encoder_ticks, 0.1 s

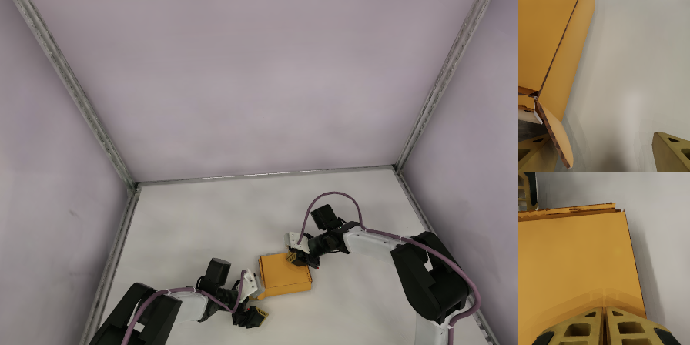R joints 23 113 67 -19 -42 -57, 340 -38 53, 2 74 -68, 100 -3 0, 0. L joints -25 99 30 9 49 29, 214 65 24, -3 -83 -56, -93 -19 32, 58. Camera -41 63 884, 68 -2 -73, -7 -100 -3
2312,3335,2811,1829,1567,1403,0,1764,3169,2390,2150,2606,2382,58

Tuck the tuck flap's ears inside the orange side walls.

2312,3335,2810,1817,1568,1402,0,1762,3155,2383,2185,2582,2351,58
